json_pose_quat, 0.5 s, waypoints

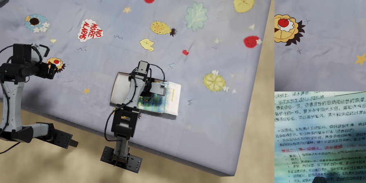R 391 -258 75, 13 -48 -87, -99 -10 -9, 0. L 278 243 316, 47 0 -88, 1 -100 1, 98. Camera -4 -291 1366, 27 9 -96, 31 -95 0
{"right": {"position": [0.391, -0.258, 0.075], "rotation": [0.136, 0.708, -0.658, 0.218], "gripper": 0.000}, "left": {"position": [0.278, 0.243, 0.316], "rotation": [0.004, 0.970, 0.006, 0.244], "gripper": 0.098}}

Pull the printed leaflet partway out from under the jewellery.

{"right": {"position": [0.382, -0.259, 0.056], "rotation": [0.149, 0.714, -0.655, 0.198]}}
